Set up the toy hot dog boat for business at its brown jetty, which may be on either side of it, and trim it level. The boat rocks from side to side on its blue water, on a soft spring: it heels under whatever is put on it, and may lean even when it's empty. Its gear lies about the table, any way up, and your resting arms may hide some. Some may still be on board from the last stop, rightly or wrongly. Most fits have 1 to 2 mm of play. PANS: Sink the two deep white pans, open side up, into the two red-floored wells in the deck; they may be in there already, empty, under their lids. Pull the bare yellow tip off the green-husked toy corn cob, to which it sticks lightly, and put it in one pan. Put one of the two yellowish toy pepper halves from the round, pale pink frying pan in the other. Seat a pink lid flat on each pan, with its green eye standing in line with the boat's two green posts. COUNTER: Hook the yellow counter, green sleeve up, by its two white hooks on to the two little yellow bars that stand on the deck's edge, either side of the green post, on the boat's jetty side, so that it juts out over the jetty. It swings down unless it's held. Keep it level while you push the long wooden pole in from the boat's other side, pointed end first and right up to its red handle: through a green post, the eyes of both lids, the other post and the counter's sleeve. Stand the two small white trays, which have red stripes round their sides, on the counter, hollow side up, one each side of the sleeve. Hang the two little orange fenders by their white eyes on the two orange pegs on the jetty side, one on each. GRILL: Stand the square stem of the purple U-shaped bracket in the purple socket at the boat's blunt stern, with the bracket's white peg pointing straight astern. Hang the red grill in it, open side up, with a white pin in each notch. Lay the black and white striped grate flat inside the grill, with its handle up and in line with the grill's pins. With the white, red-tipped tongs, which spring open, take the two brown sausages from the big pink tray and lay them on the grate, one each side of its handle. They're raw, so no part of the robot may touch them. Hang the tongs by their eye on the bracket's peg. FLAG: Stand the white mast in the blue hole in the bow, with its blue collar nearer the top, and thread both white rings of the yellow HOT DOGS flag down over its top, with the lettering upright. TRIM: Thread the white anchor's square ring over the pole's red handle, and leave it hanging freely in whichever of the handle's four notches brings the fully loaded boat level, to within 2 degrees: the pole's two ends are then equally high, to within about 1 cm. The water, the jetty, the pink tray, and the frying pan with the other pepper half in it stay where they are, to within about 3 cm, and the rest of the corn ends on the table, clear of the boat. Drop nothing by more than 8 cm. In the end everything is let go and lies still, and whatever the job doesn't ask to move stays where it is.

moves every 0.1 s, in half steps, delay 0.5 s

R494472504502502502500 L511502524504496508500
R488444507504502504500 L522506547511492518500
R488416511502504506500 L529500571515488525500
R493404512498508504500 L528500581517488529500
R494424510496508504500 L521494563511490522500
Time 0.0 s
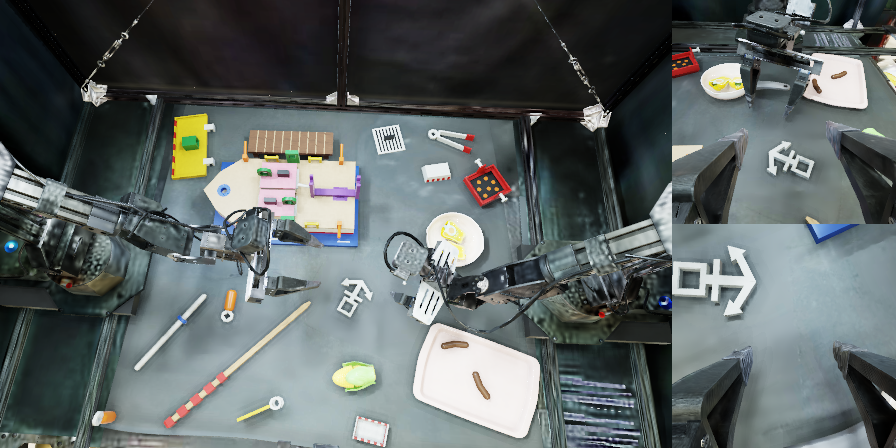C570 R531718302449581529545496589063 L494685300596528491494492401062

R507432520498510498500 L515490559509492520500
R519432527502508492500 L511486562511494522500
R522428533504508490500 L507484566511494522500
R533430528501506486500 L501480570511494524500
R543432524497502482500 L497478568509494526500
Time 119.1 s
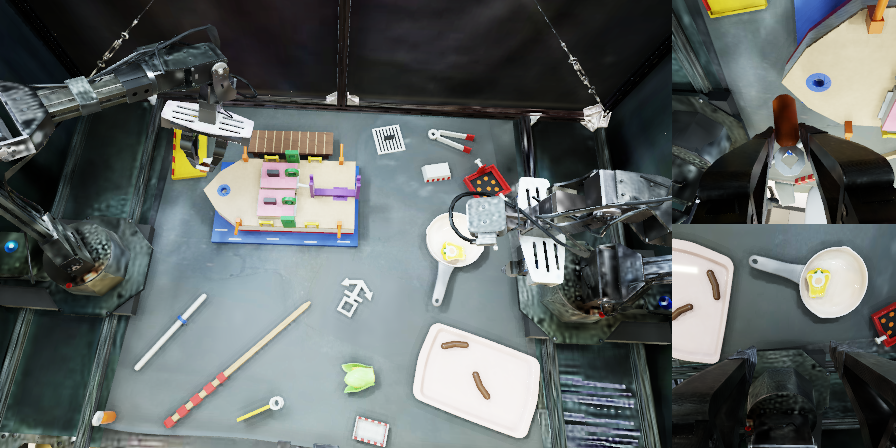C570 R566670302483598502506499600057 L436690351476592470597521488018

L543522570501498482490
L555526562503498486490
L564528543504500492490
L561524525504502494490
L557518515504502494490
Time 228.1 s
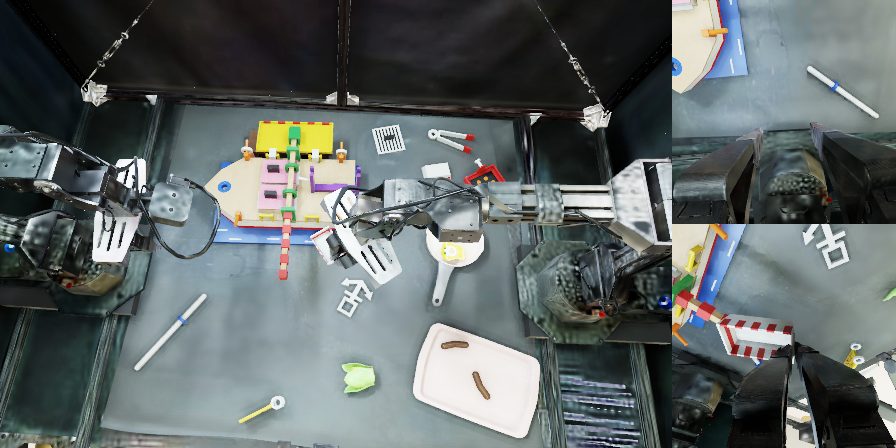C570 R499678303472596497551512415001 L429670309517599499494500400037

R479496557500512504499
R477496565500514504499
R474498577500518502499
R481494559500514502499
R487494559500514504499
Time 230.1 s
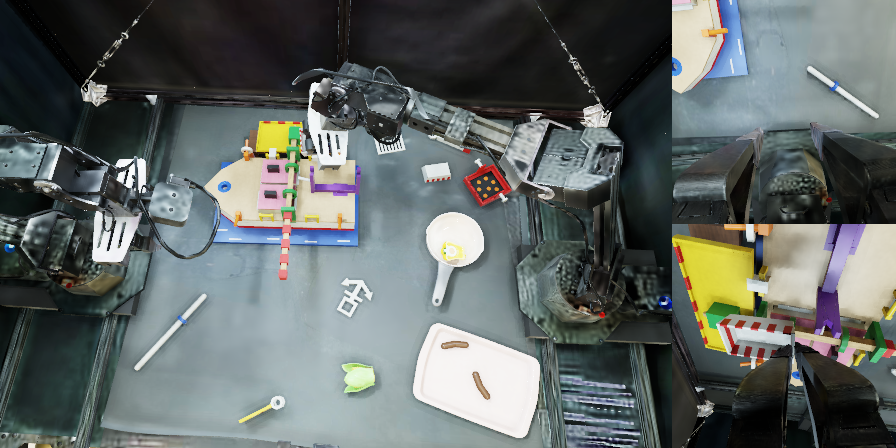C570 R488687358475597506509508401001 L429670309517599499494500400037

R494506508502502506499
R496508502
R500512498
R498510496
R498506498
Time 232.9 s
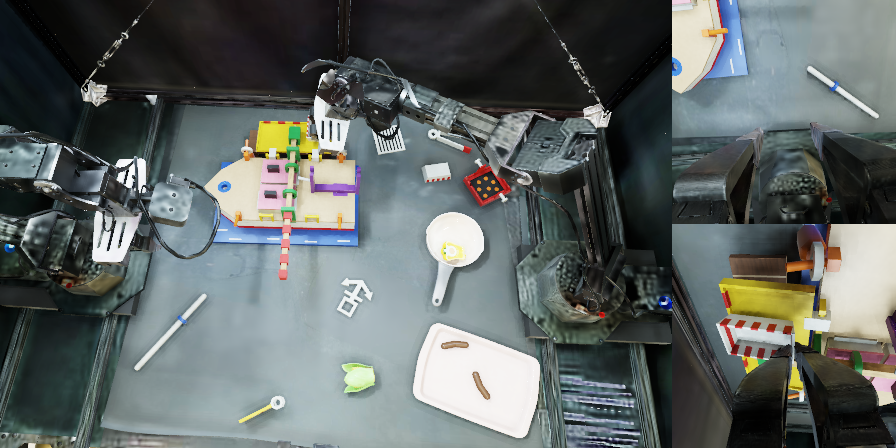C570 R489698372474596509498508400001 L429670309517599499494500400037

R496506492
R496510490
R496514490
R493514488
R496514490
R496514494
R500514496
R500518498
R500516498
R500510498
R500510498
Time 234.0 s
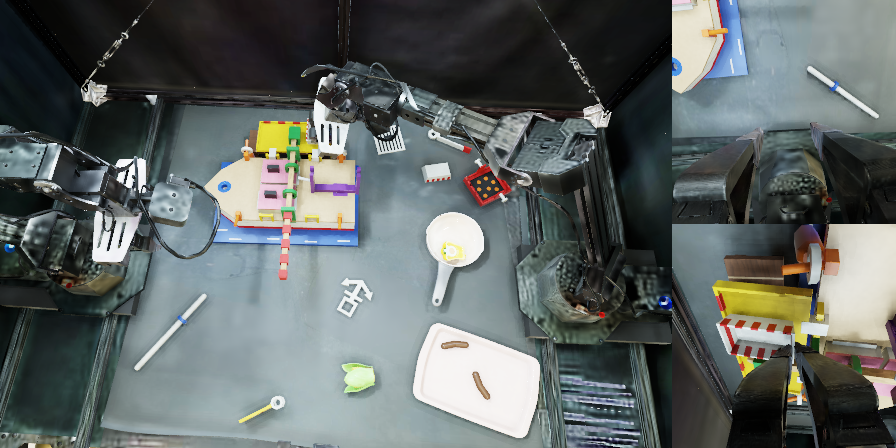C570 R489700371474596509498508400001 L429670309517599499494500400037

R500510498
R500510498
R500510498
R500510498
R500508498
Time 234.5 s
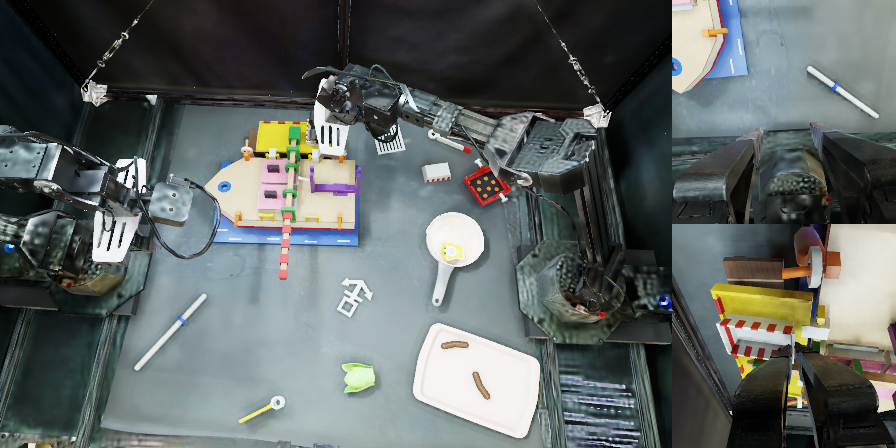C570 R489701371474596509498509400001 L429670309517599499494500400037

R502510498
R502510498
R500506498
R500504500
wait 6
R500500500500500500515
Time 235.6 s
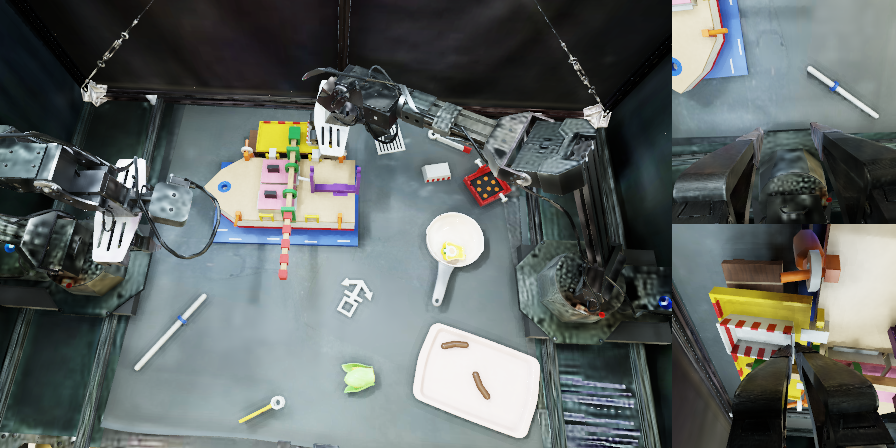C570 R489702371474596509498508400001 L429670309517599499494500400037

R500500500500500500515
R500500500500500500511
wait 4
R504482498
R510466496
R516438493
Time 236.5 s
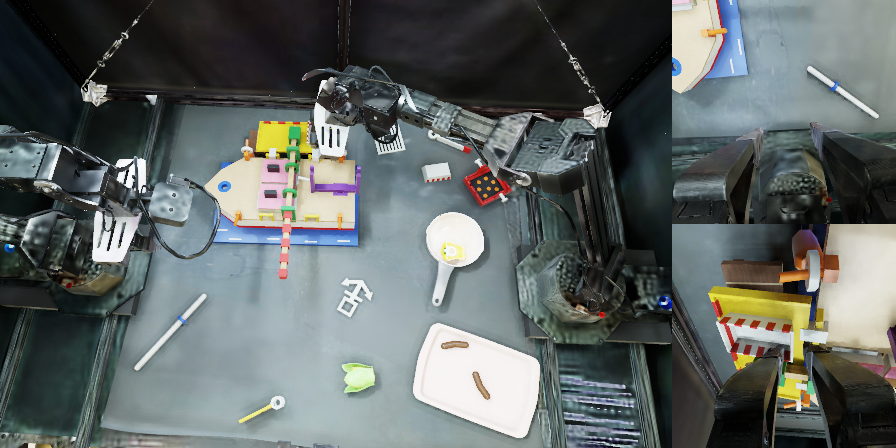C570 R489702371474596509498508400015 L429670309517599499494500400037

R520408493
R514418499
R506442504504500506500
R500464508504502506500
R500470508
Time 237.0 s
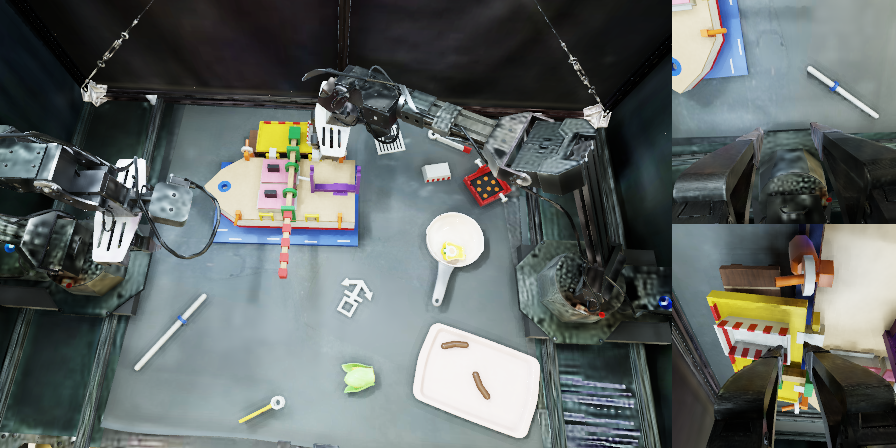C570 R490702370476597507498507400015 L429670309517599499494500400037

R498470508
R498472508
R500478508
R500484504
R500492504
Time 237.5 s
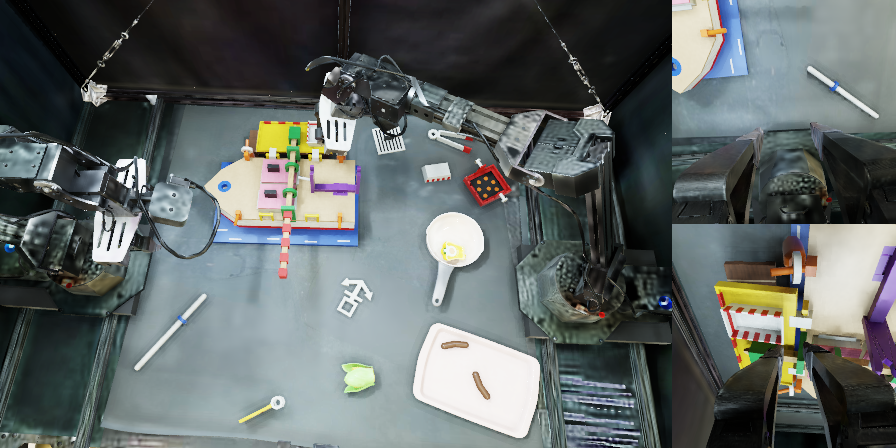C570 R492694369476597507499507400015 L429670309517599499494500400037

R500496502
hold
hold
R527512511500498494505
R553526520500496490505
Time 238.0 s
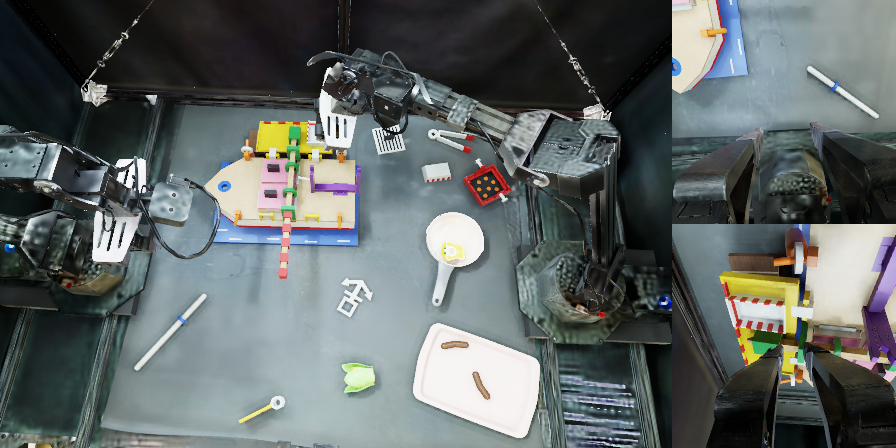C570 R492691369474596508498508400015 L429670309517599499494500400037

R557530517500498490500
R565534515497498488507
R573536511497494488507
R570534507497494488500
R574536507497496488507
R578540502497494488507
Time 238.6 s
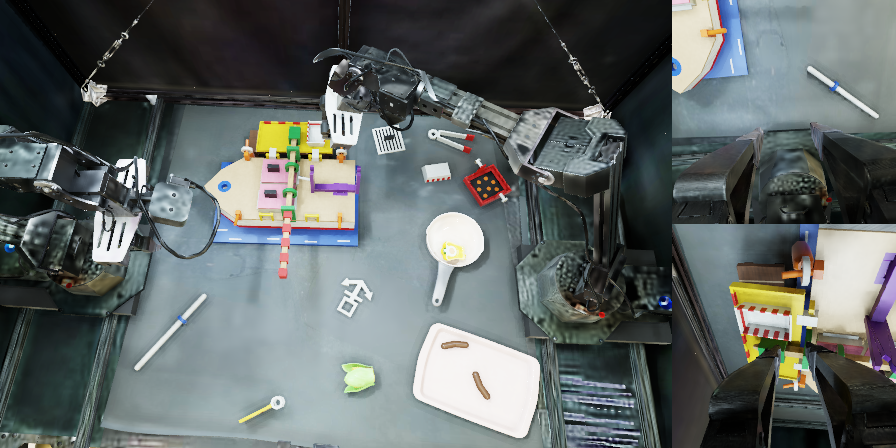C570 R496692371476597509499509400019 L429670309517599499494500400037

R578540500497494488500
R582540498495494488508
R586542494495494486507
R582540490495494486500
R581540486495494488507
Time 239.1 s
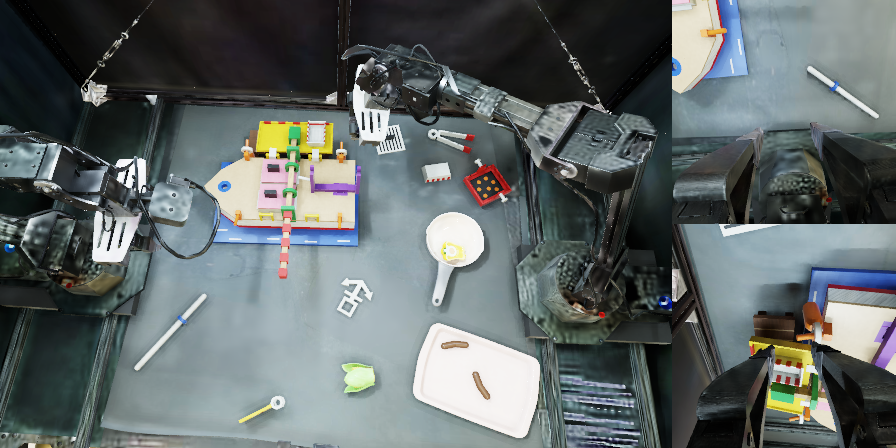C570 R510696374482598508502508400029 L429670309517599499494500400037

R583544482493494486507
R581542482493494488500
R583542476493494488508
R579538472493494488508
R569534475494494490500
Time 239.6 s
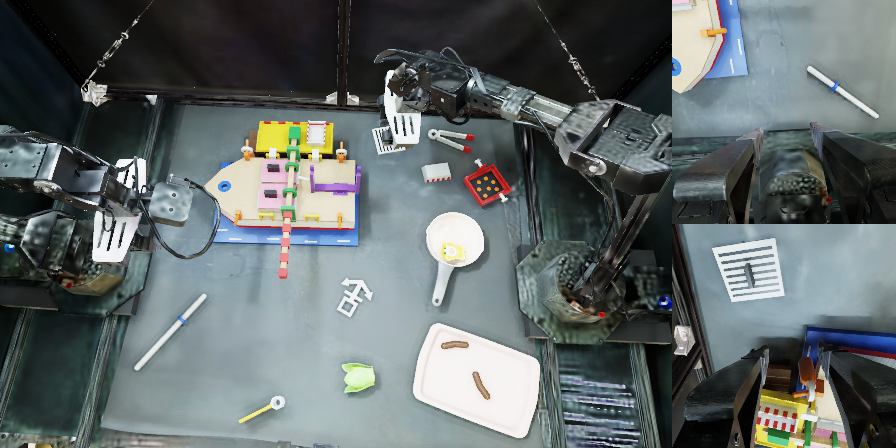C570 R527701374489599506506507400039 L429670309517599499494500400037

R559536475494494490507
R551534476494496492507
R545532476494496492500
R539530478494496492500
R533528480494496492500
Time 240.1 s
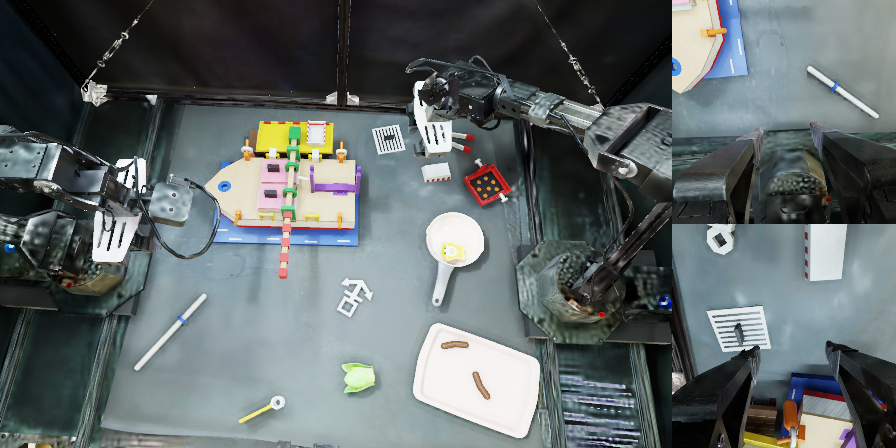C570 R543706371494600504510505401051 L429670309517599499494500400037

R527526483494496492500
R523526485494496494500
R523526483494496494500
R525526485494498494500
R523526483494498494500
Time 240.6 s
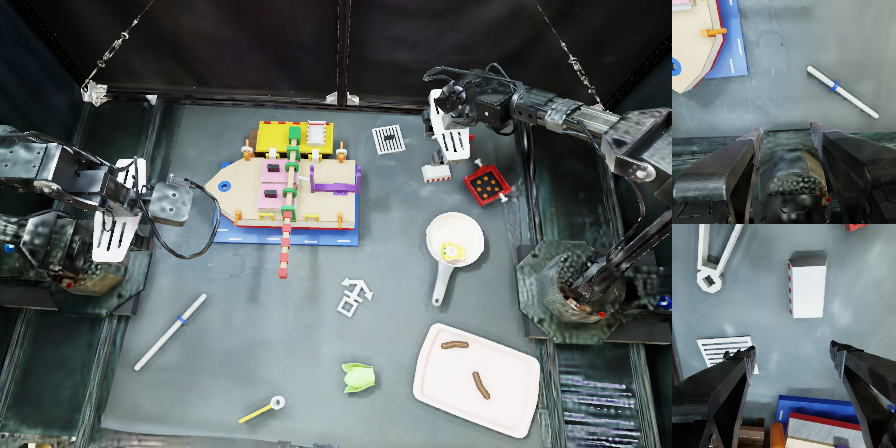C570 R551708369497600503512503401058 L429670309517599499494500400037

R521524485494498494500
R517522487494498494500
R513522487494498494500
R511522487494498494500
R511522487494498494500
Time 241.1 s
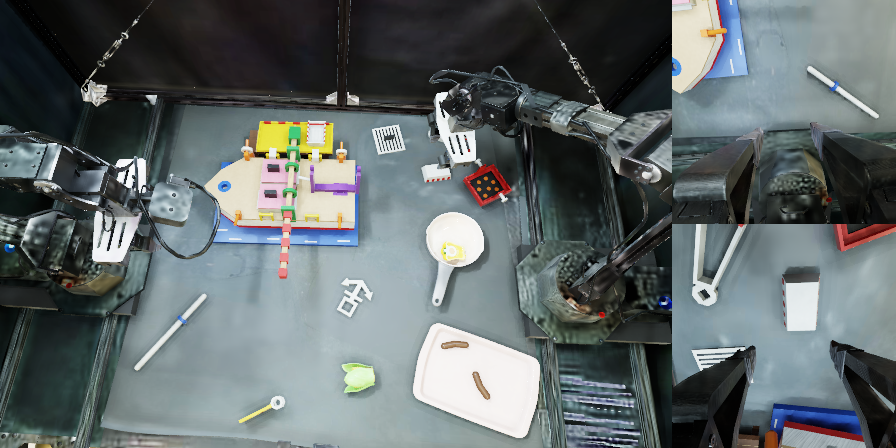C570 R554709367498600502513503401058 L429670309517599499494500400037

R511522487494498494500
R511522487494498494500
R510520490494498496500
R506516492
R504512494
R502506496
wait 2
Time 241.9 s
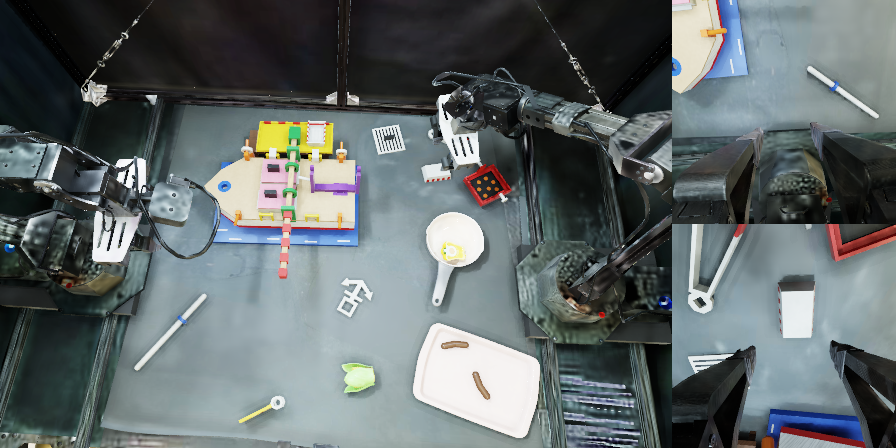C570 R556710367499600501514501401058 L429670309517599499494500400037

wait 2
R500518498
R500534496498500498500
R500542496
R500538500
R498528498
R498524498
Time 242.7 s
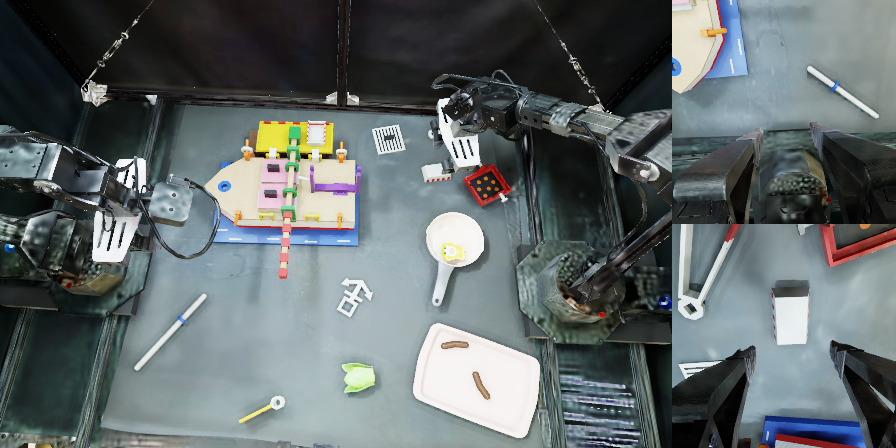C570 R556712365500600499515499401058 L429670309517599499494500400037

R498520500
R498518500
R498516498
R498514500
R498510500
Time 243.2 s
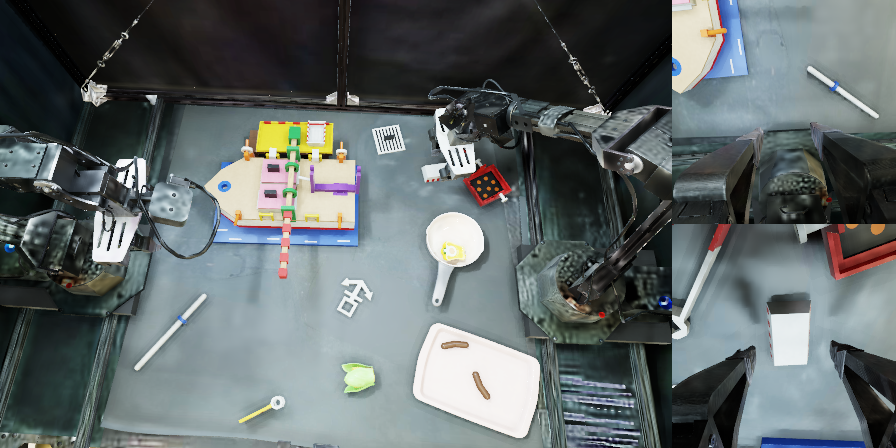C570 R557720365501600498514498401058 L429670309517599499494500400038

R498510502
R498510502502500502500
R498506500
hold
hold
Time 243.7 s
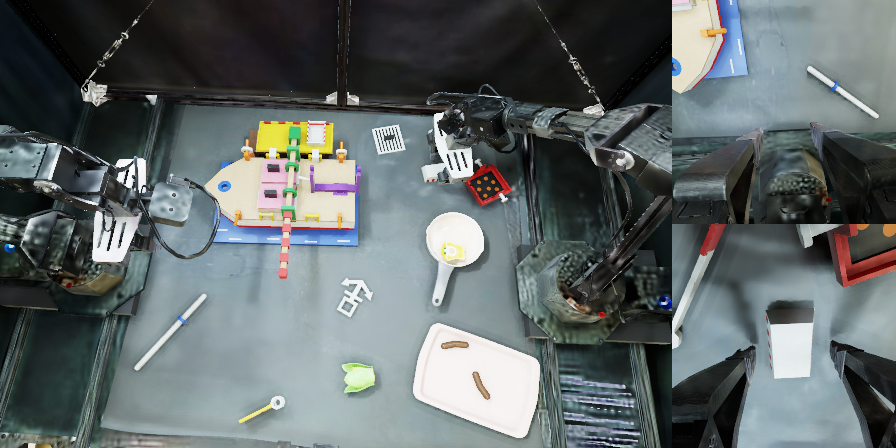C570 R557723365501600498514498401058 L429670309517599499494500400038

hold
hold
R498498500502500500467
R498498500500500500467
R498498502500500500479
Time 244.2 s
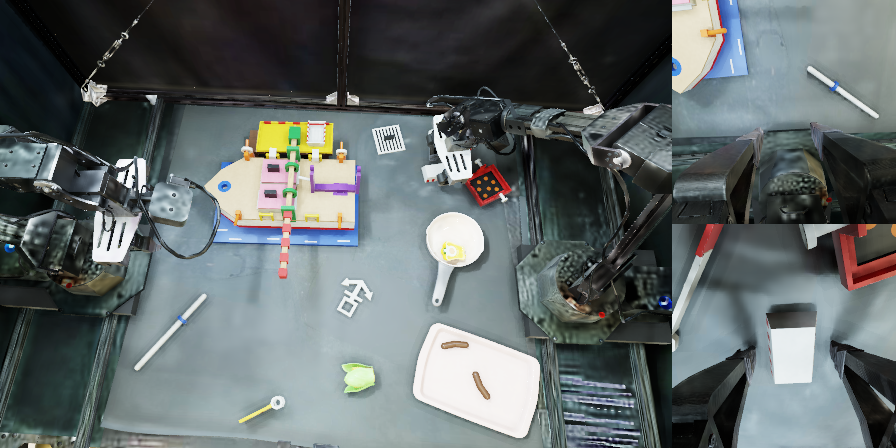C570 R557725365500600498515498401058 L429670309517599499494500400038

R498498502500500500490
R496498502502500500491
R498498502500500500491
hold
hold
hold
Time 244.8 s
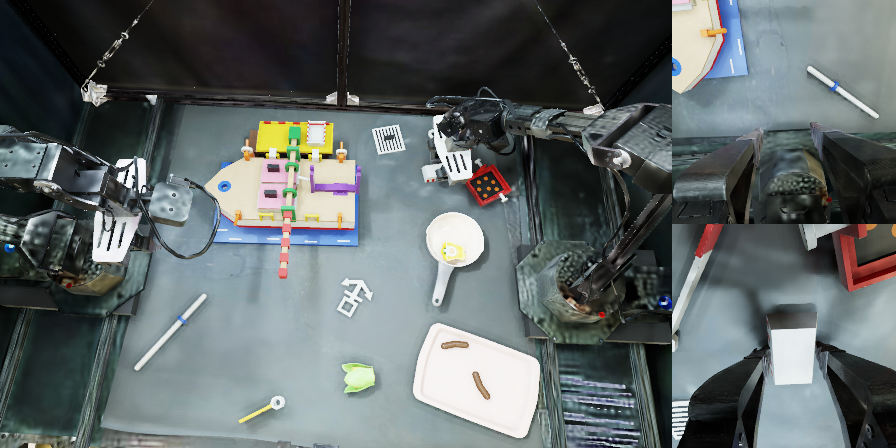C570 R557725365500600499515499401035 L429670309517599499494500400038

R496498502
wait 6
R494472500502498502490 L522510489498502494500
R486444499504496504490 L543516476493502488500
R482432499506496504490 L543520472491504488500
R469446485512492509490 L548522462487504485500
R458464468517486515490 L556522455485504481500
R456476460517484517490 L558520453485506479500
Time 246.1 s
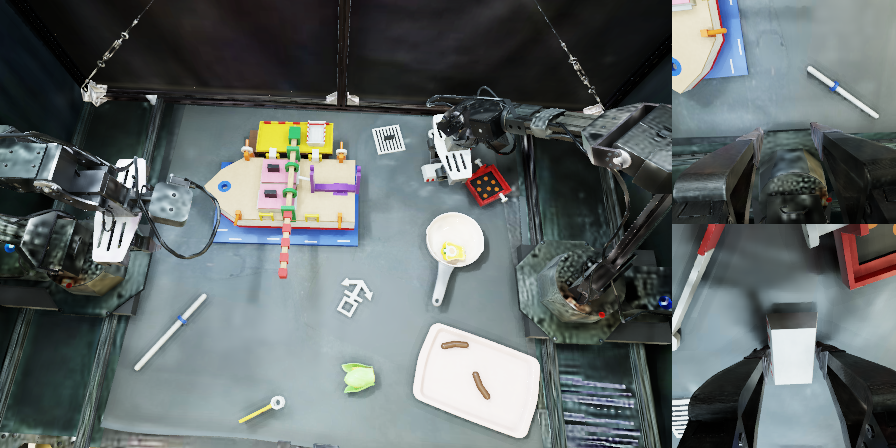C570 R557725365500600498515498401035 L430670309517598499494500400038

R456482454517484517490 L560518449485504477495
R456484452517484519490 L562518445483502477495
R458484456517484519490 L558516447483502479500
R458482452517484521490 L558514447483500477500
R457480446517484523490 L560512445481498475500
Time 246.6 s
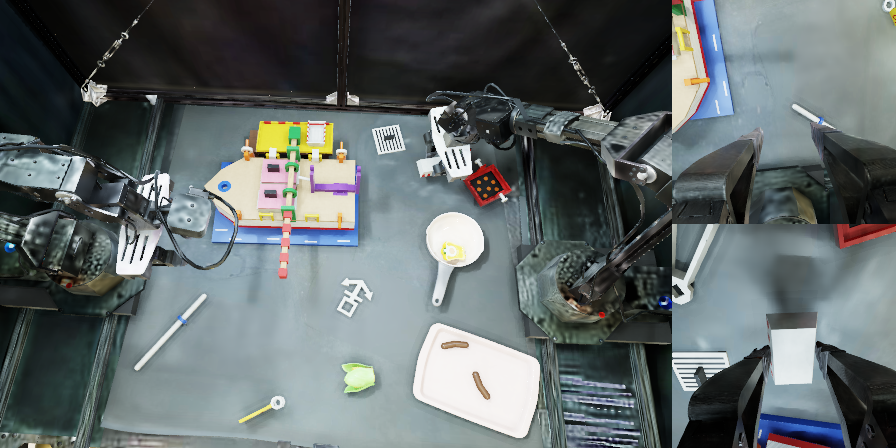C570 R551715363494600505520506402035 L441674302530595490491493401038

R464482452515484521490 L550510454483498477500
R465480446515484523490 L552506454481496475500
R463476440517482527490 L558506449479494473500
R472482449513484521490 L542504460483496479500
R473480445513484521490 L540502462483494479495
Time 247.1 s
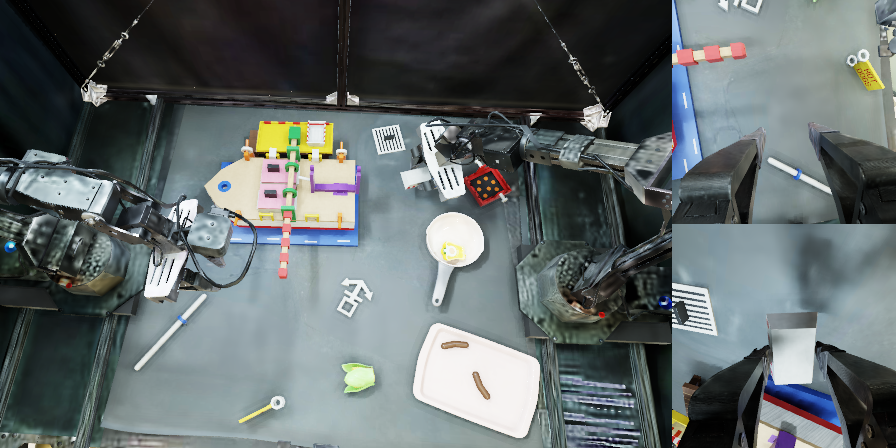C570 R541712355479596516529522407035 L455677292546586479489482402033

R473476437513482525490 L548500464481490475495
R477482445511484522490 L537500470485492479500
R477480445511484524490 L535498474487490479500
R473476439513482527490 L539496476485486475500
R478482449511484522490 L529496479487490479500
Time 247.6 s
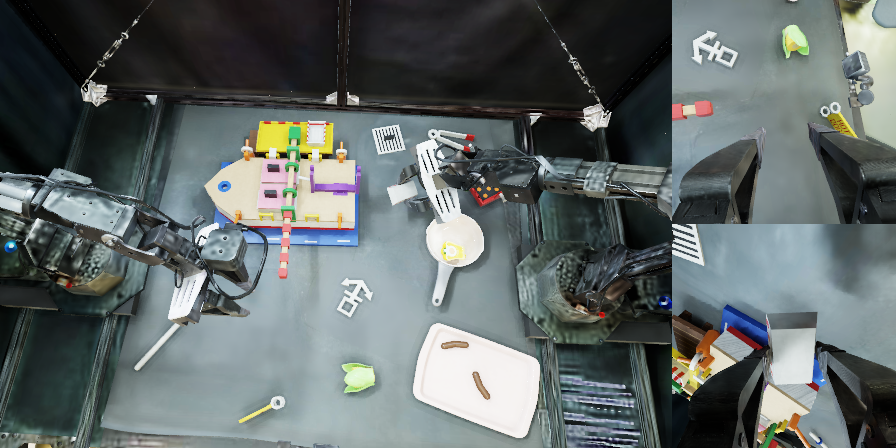C570 R533707344460588524534538414035 L467678282562573470488471405032

R470480447509484522490 L525496487489488478500
R463478446511482526490 L528496493487484477500
R468480451509484522490 L522496493489488480500
R462480452509484522490 L518494499491486478500
R452480450511484524490 L518496505493482478500
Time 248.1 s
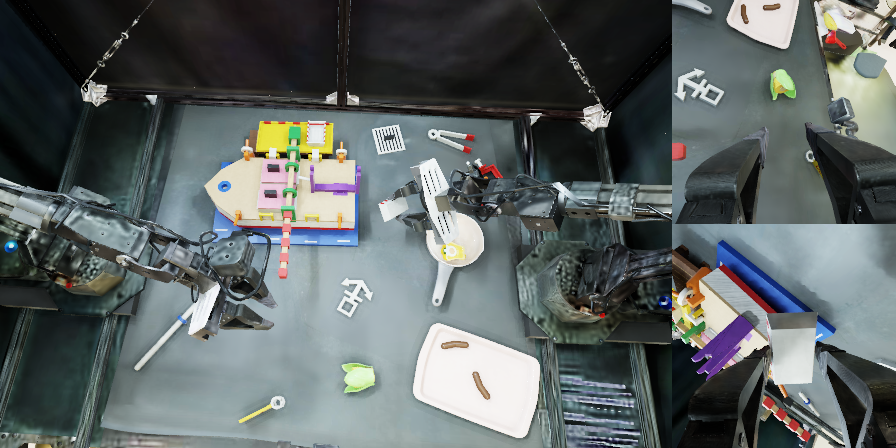C570 R527701333441577526535553422035 L476678277576557469491462408029

R456486454509488522490 L514494505493484478500
R456486452507490522490 L511496512493482480500
R452478452509490526490 L509494516495482478500
R452476452509488526490 L505494516495482480500
R452470448511488528490 L501494520497480478500
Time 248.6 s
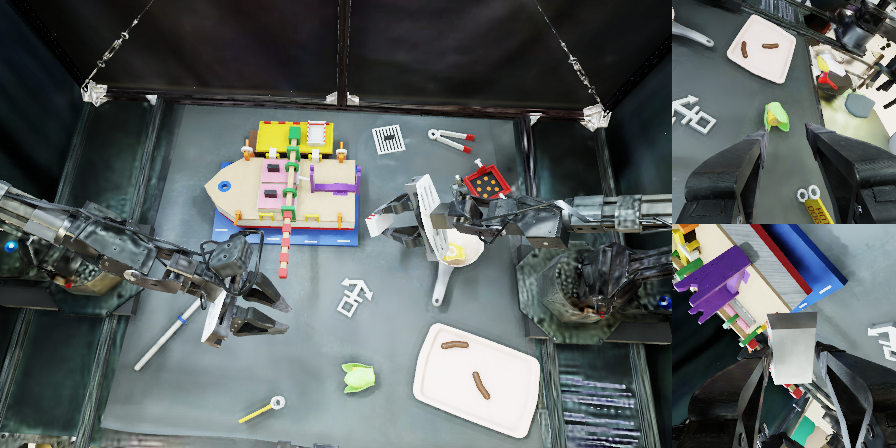C570 R518695324426563523532564430034 L482677276587542474495455411029

R451462444511488530490 L497492526497478478500
R456462448511490528490 L495492524499482480500
R463464446513490529490 L489490529499480478495
R470468449513494529490 L487492533501478478495
R478474455511494526490 L485490527501482480500
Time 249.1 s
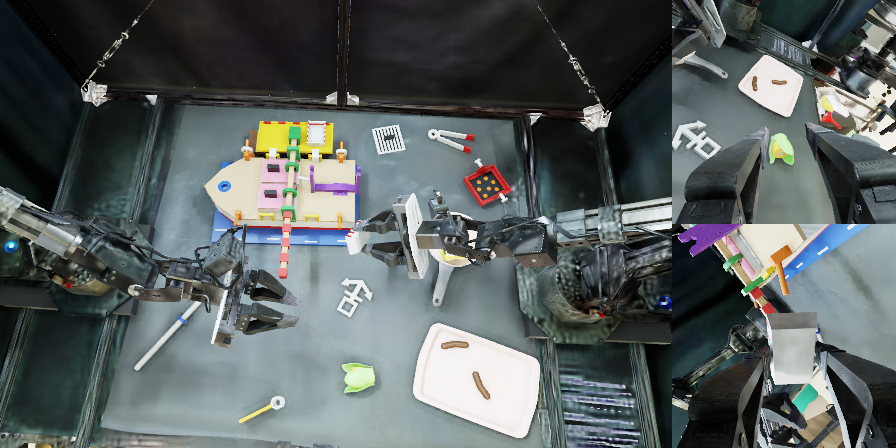C570 R508690314414546520524573436034 L486675279595527485500451413029

R484476461509496522490 L489496515501490488500
R489478468509496518490 L490496506502498494500
R491480470509496516490 L492498500
R493482472509496514490 L494498498
R495486476506498510490 L494496498
